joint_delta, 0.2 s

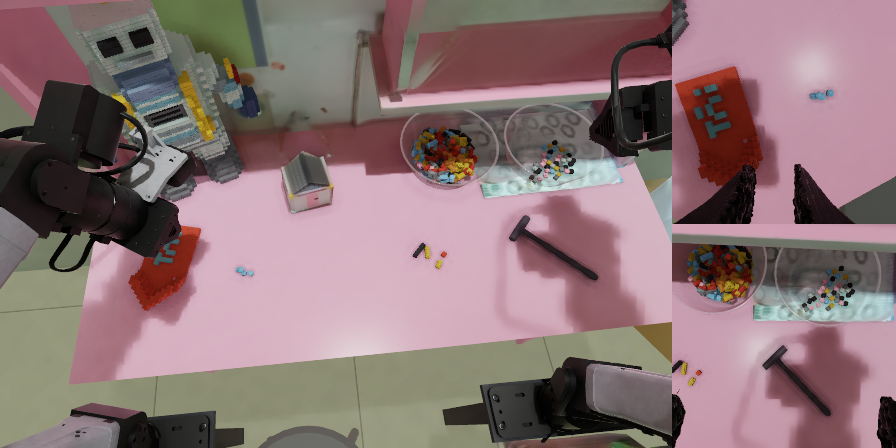R joints -13 77 99 -83 -7 -13, 281 -350 308, 48 1 -88, 2 -100 0, 94. L joints -14 76 73 -71 6 16, 260 227 190, 24 -17 -96, -52 -85 2, 22. Camera 2 24 704, 43 -4 -90, -9 -100 0

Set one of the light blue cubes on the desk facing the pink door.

L454528466548487515500
